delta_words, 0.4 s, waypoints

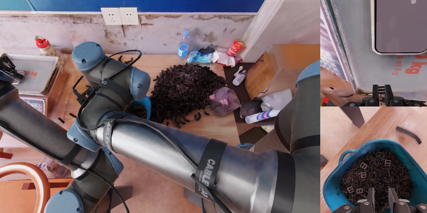R -178 588 268, -3 100 -3, -71 0 70, 23. L -670 600 448, 60 80 -6, 10 0 100, 12. Camera 757, 0 90 44, 100 0 0

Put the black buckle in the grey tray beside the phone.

R right 27 down 63 near 19 tipaway 3 ccw 6 tipright 7 open 1 L left 5 down 31 tipaway 0 close 11
